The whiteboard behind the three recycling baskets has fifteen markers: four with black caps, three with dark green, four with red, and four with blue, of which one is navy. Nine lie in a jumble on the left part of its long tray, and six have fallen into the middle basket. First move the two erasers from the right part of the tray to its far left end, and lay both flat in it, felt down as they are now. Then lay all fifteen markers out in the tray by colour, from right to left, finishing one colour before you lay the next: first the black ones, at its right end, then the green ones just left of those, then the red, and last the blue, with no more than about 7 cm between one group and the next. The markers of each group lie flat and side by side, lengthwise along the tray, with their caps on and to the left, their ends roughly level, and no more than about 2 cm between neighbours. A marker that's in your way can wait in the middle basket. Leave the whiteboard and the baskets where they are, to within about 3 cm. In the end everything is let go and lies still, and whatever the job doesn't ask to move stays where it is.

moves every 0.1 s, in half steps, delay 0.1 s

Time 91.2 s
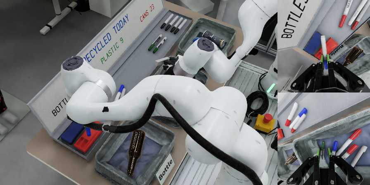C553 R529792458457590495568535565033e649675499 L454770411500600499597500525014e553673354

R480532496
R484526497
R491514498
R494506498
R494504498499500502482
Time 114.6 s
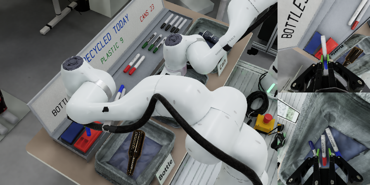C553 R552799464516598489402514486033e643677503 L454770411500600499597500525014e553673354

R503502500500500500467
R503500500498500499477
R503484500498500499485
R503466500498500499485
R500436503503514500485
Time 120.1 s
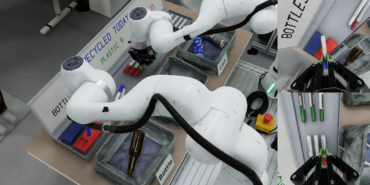C553 R510788506507599512585500448015e623695501 L454770411500600499597500525014e553673354

hold
R497488500
R499476502500500500496
R497460495497498500489
R496454489496496502491
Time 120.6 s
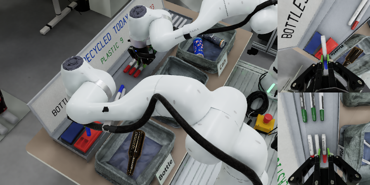C553 R509782506506599511586500449017e624694501 L454770411500600499597500525014e553673354

R478464454487486513500
R462480423477476522500
R450494400472468531500
R447496400472466534500
R452496407475470534511
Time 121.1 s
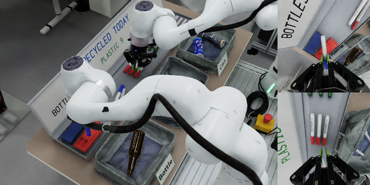C553 R499777486485599492594511468017e626691502 L454770411500600499597500525014e553673354

R461496417480474530511
R473498445487482523516
R480498461490488515507
R491498485495494506506
R495498496
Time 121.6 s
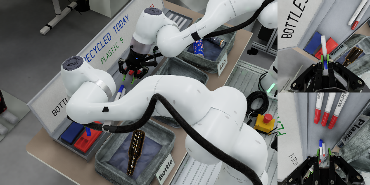C553 R492777473470593478595526480035e627691501 L454770411500600499597500525014e553673354

hold
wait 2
R503520505509502489493
R507538511516504477493
R502546510518506478490
R497542503513504484500
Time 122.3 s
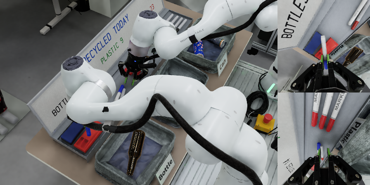C553 R493783474481597486597516480027e624694500 L454770411500600499597500525014e553673354

R501536506508502493500
R499528504
R490514502
R485506503
R475500505
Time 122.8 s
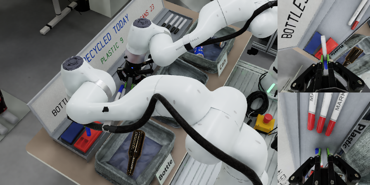C553 R492789475483598489597514480024e620700498 L454770411500600499597500525014e553673354

R472502506
R480500496
R490500484
R497498475
R499498473
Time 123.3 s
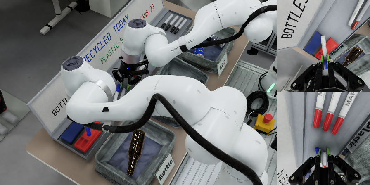C553 R489789472484598489597514480024e617706497 L454770411500600499597500525014e553673354

R496502476
R494502479
R496502489501502498476
R497500497501502498476
R499500502500500500478
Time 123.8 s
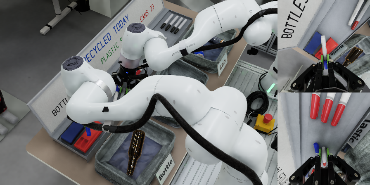C553 R488790468484598489597513479014e616707496 L454770411500600499597500525014e553673354

R499500502500500500486
R500486500500500500486
R500472500500500500486
R513458516498504499490
R526456534500508497490
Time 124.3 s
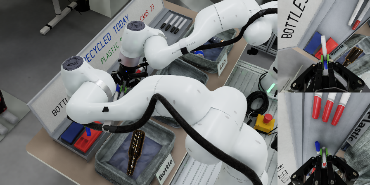C553 R489784470484598489597513477013e619703498 L454770411500600499597500525014e553673354

R552474566498514493490
R570492582496518492490
R578504597495520493490
R577502596497520495490
R579500593498520493490
